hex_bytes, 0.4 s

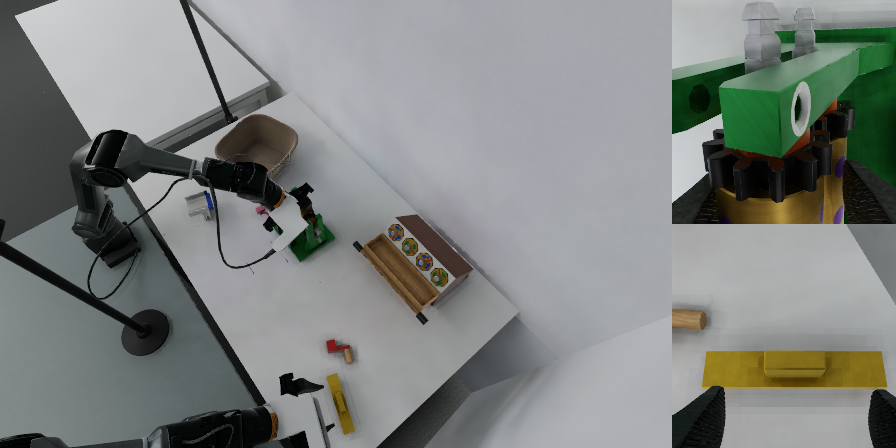R -36 819 61, 66 71 23, 31 2 -95, 70. L -94 806 496, 37 90 22, -73 43 -54, 54. Camera 902, -1 86 50, 100 1 0

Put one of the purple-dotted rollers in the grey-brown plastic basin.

83A7707D586589D6205B27FD803800800800800707
